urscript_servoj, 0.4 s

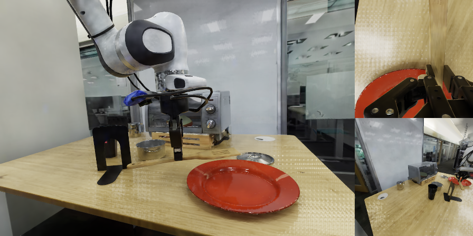R joints -51 18 22 -128 -11 146 44, 482 -260 84, 0 0 -100, 91 41 0, 20. Camera 79 -474 246, 88 46 -13, 45 -89 -7
servoj([-0.8895, 0.3212, 0.3901, -2.2335, -0.1962, 2.5497, 0.7743])
rq_move(198)

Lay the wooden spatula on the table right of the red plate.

servoj([-0.9505, 0.4280, 0.3823, -2.0589, -0.2264, 2.4400, 0.4981])
rq_move(255)
